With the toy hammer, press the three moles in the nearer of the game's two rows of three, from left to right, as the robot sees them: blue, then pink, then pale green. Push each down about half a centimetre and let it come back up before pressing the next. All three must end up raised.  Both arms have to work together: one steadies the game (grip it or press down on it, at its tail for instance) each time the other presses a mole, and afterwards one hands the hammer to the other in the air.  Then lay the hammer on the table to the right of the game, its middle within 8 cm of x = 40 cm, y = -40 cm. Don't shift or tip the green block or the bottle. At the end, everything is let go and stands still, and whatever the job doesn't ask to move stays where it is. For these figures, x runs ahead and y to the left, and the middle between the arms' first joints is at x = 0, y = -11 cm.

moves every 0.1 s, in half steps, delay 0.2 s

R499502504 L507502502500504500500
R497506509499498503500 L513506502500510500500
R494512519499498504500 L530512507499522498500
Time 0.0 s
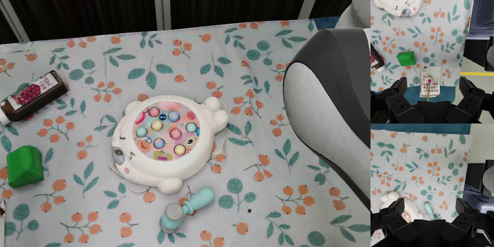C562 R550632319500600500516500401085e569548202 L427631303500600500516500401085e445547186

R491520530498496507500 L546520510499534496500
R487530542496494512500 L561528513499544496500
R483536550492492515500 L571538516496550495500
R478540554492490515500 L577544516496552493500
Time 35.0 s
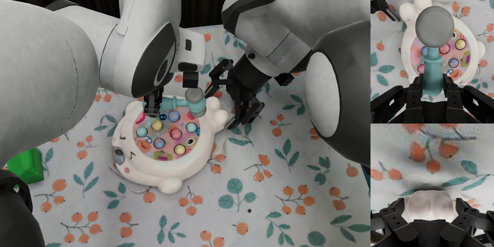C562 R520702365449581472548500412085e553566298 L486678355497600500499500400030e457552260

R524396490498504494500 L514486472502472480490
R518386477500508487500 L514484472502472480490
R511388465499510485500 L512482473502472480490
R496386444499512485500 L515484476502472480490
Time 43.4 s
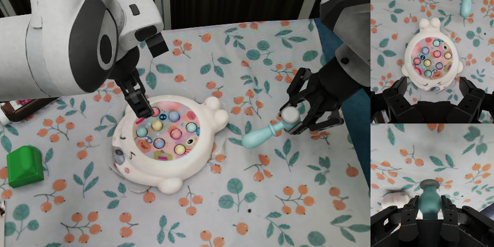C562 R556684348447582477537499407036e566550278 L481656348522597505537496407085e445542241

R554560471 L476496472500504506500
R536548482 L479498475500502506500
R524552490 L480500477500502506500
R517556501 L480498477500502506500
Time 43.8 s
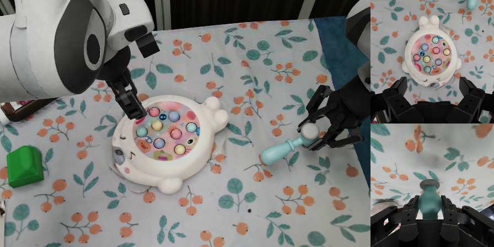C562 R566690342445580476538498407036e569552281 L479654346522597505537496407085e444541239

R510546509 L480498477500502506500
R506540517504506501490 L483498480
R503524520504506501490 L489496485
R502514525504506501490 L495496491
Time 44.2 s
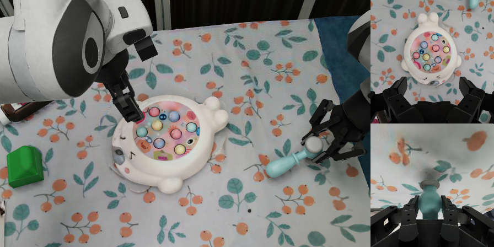C562 R568697339445579474539497408036e571555286 L477655345521598504535497407085e443541238

R502506525506506500490 L501498496
R502504525506506500490
R501504523506506500530 L505502503
R499504523506506500530 L505502503
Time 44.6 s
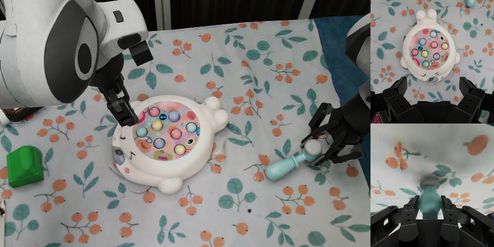C562 R568699339445579474539497408036e571556287 L476654343520598505535497406085e442541235

R500504519504506501530 L505502503
R500504513502504499524 L503502503
R500504506500502500512 L501502504
R501504502 L501502504
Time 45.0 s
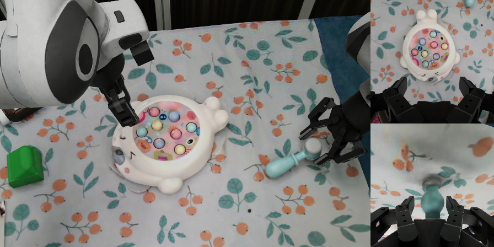C562 R568699341444580477537499407059e571556287 L476654343520598505536497407085e442541235

L499502504
L499502504
L499502504
L499502504
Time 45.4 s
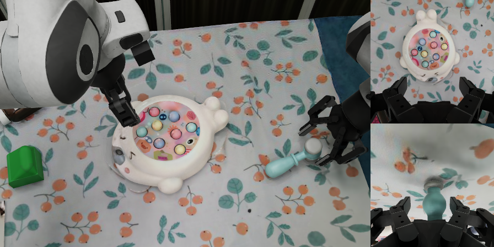C562 R569700342444580477536499407066e571557288 L476654343520598505536497407085e443541235

L499502504
L499502504
L501502504
R507488502500500500513 L501502504
R514478504500500500513 L501502504
R528454509500500500519 L502502506
R542430513500500500508 L502500506
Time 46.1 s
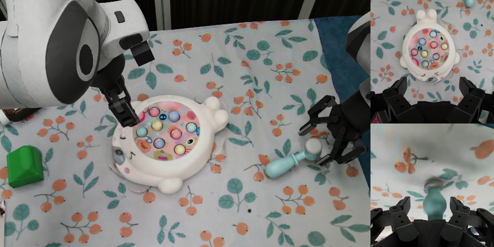C562 R569700342444580477536499407072e571557288 L476654343520598504536497407085e443541235

R540430506498498501506 L501500504
R540414501
R534408495
R527414491495498497500
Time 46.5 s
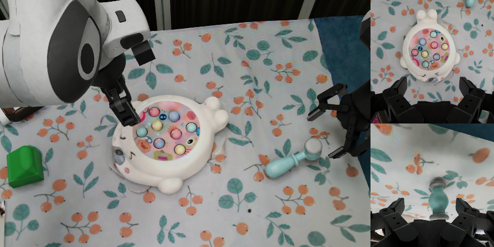C562 R573694346443580480536501407085e572556286 L476654343520598504536497407085e443541236

R521418489495498497500
R516426484492498496500
R513434481492498496500
R513444481492500496500
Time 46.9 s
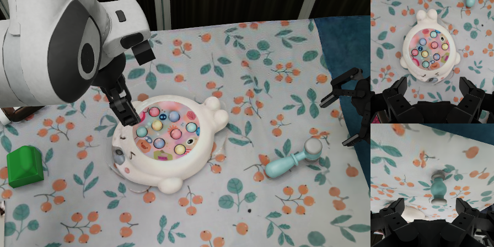C562 R577684348443580480536502407085e573552281 L476654344520598504536497407085e443541236

R513452481492500496500
R512460479492498496500
R512464479492498496500
R512466479494498496500
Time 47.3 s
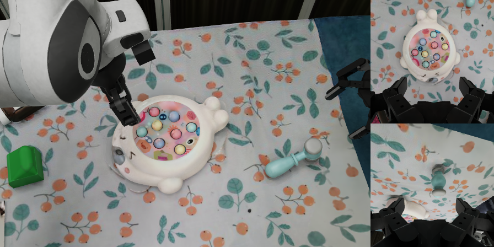C562 R577677348443579480536502407085e573550278 L476654344520598504536497407085e443541236

R512464479494498496500
R512464479495498497500
R511466477493500498500
R509472478492500496500
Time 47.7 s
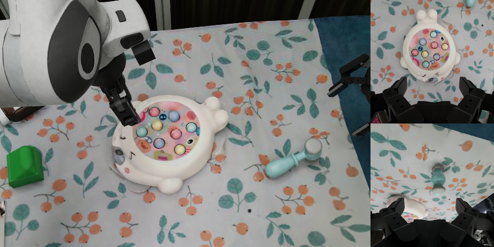C562 R578675348443580480536502407085e573550277 L476654344520598504536497407085e443541236

R509478478492498496500
R509482478492498496500
R508484478492498496500
R508484478492498496500
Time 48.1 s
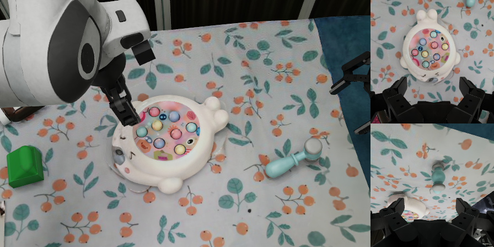C562 R578673348442579480536502407085e573549276 L476654344520598504536497407085e443541236

R507484483
R504488488
R502492493
R501498496
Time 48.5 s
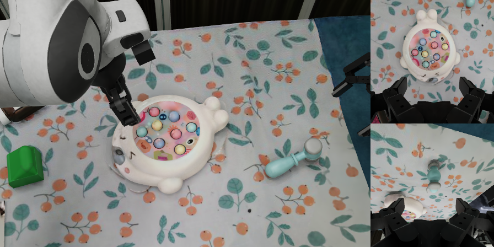C562 R579672346444579477536499407085e573549275 L476654344520598504536497407085e443541236

R499504496
R499506496
R499506496
R499506496
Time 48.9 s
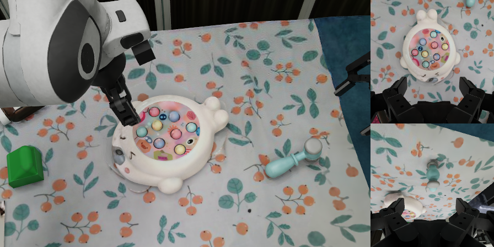C562 R579670346444580477536499407085e573548274 L476654344520598504536497407085e443541236

R499506498
R499504498
hold
hold
hold
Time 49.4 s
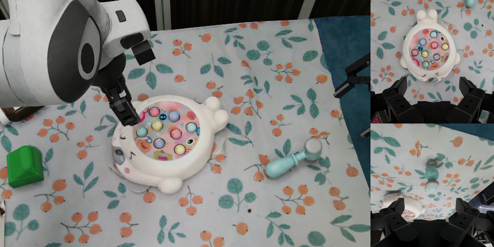C562 R579671345444579477536498407085e573548274 L476654344520598504536497407085e443541236

hold
hold
hold
hold
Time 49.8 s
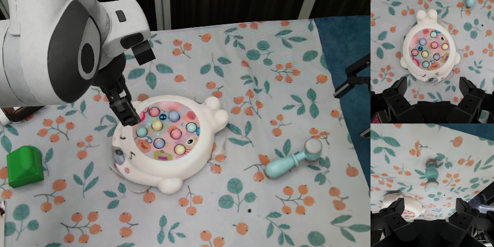C562 R579671345444579476536498407085e573548274 L476654344520598504536497407085e443541236

hold
hold
hold
hold
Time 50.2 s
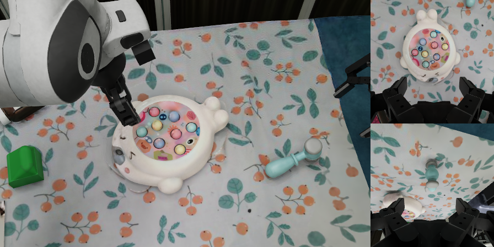C562 R579671345444579477536498407085e573548274 L476654344520598504536497407085e443541236

hold
hold
hold
hold
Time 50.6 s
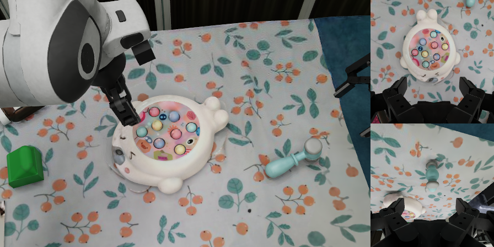C562 R579671346444580477536498407085e573548274 L476654344520598504536497407085e443541236

done
